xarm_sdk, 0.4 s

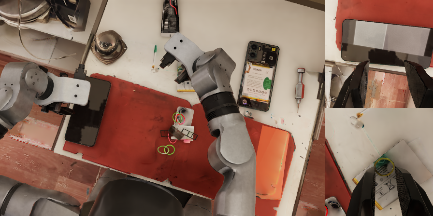R 367 19 29, 12 36 -93, 92 -39 -3, 21. L 215 225 72, 5 -34 -94, -99 -17 1, 40. Camera 101 -11 932, 18 6 -98, 30 -95 0
right.set_servo_cartesian([366.5, 19.3, 29.0, -178.0, -21.9, 66.5])
right.set_gripper_position(214)
left.set_servo_cartesian([214.9, 224.8, 71.8, 179.6, -20.0, -80.2])
left.set_gripper_position(418)

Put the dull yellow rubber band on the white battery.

right.set_servo_cartesian([371.0, 15.6, 20.9, -179.2, -21.4, 66.4])
right.set_gripper_position(108)
left.set_gripper_position(409)
